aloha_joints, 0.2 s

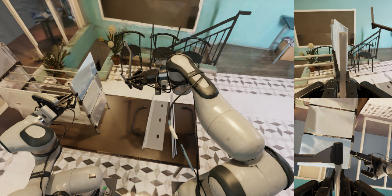R joints 22 -17 -1 -121 79 113 72, 445 89 589, 0 97 -26, -99 -4 -14, 12. L joints 12 -69 13 -166 -65 145 82, 392 383 525, 92 -31 -22, -32 -95 0, 14. Camera -97 -42 1116, 63 3 -78, 4 -100 0
[0.216, -1.210, 0.226, -2.895, -1.126, 2.539, 1.435, 0.16, 0.387, -0.297, -0.026, -2.107, 1.382, 1.976, 1.256, 0.14]

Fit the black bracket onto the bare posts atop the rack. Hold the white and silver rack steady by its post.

[0.219, -1.209, 0.225, -2.895, -1.128, 2.537, 1.437, 0.00, 0.412, -0.308, 0.007, -2.067, 1.428, 2.016, 1.335, 0.00]
